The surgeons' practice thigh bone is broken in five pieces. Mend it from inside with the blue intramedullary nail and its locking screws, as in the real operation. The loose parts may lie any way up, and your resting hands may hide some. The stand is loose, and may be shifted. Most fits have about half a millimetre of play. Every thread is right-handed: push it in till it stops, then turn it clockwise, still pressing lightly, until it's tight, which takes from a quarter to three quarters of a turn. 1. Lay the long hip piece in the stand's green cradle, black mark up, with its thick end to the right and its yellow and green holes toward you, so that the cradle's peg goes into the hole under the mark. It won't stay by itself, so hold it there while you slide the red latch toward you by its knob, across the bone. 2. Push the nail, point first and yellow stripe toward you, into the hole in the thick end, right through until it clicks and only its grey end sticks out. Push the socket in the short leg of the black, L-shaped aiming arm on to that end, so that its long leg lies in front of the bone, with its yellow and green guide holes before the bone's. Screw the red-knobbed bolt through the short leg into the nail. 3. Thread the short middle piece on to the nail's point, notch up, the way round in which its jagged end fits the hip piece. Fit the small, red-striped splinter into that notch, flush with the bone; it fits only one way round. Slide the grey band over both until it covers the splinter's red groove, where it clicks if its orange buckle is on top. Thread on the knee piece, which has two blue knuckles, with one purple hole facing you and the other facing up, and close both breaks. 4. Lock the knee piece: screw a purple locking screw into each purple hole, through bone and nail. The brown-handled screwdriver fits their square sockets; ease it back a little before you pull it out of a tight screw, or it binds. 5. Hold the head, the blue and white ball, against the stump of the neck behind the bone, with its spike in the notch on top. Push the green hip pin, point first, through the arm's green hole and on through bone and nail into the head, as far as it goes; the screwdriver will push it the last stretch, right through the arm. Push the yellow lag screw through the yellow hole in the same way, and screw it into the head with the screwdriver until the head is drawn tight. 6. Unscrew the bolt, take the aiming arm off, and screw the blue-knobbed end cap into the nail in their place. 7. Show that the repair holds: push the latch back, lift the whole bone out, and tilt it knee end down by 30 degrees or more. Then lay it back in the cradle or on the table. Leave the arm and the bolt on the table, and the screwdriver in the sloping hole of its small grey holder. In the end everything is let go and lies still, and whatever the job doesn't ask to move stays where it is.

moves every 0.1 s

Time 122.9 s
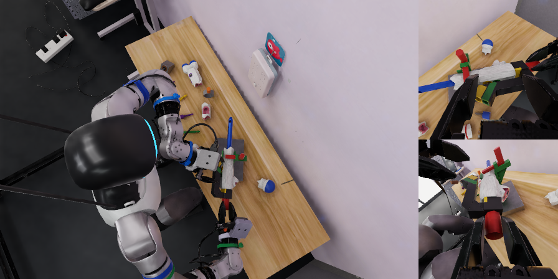C575 R514741266494527596586550491022e483698212 L508726287574564478470501404060e466692342

R497501500504501534490
R496501500502500518480
R495501500501499507481
R495501501501499504481
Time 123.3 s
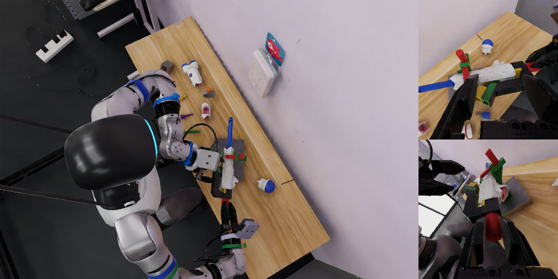C575 R514741266491523597574567491020e485698214 L508726287574564478470501404060e466692342

R495500501
R495500501
R496500501
R496500500
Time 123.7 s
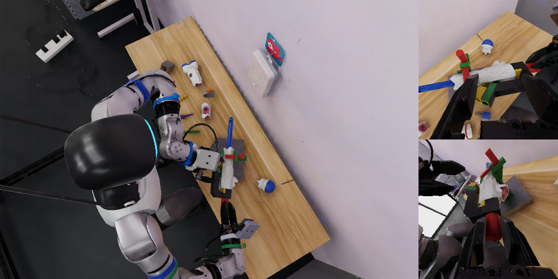C575 R514741266490523597573568491020e485698214 L508726287574564478470501404060e466692342

R497500500
R498500500
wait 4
R500499503
R501497505501500500490
R501497505
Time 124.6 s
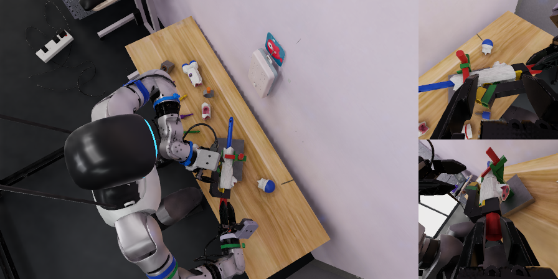C575 R513741266490522597572569492020e485698214 L508726287574564478470501404060e466692342

R502498504
R502498504
R502498504
R502498504
R502498504
R502498504
R502498504
R502498504
R502498504
R502498504
R502498504
R502498504
R502498504
R502498504
R501498502 L495500521508512506492
R499499501500500500490 L491500542515524512492
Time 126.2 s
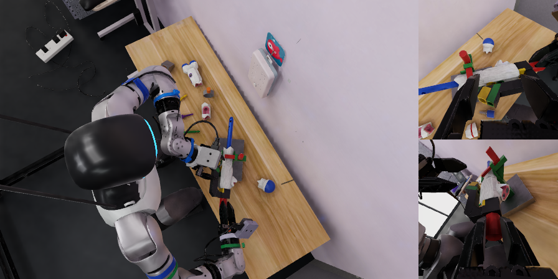C575 R513741266489522597572569492019e485698214 L509726293571567477464507407055e465687345

L487503553520531516500
L482509550519533520500
L482518552520534520500
L485525561523533518500
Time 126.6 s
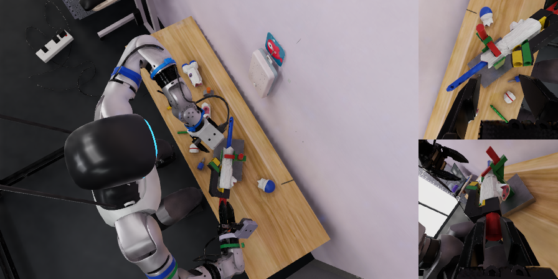C575 R512741266489522597572569492019e485698214 L504728310544585471428514432053e461668353

L487533563523532517500
L490537565524531515500
L491542564523530514500
L491544562522530514500e510517495
